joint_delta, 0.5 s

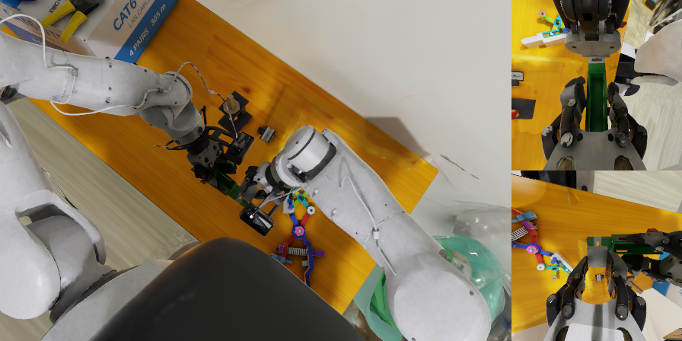R joints 21 -96 -36 -74 -94 -35 -47, 301 131 210, -39 31 -86, -7 93 37, 32. L joints 140 28 -111 -112 11 -39 -12, 281 204 205, -12 -64 -76, -92 -22 33, 37. Camera 182 20 1039, 19 16 -97, 63 -78 0

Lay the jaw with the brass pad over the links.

R487489494511498506498489 L498500500500501500501484
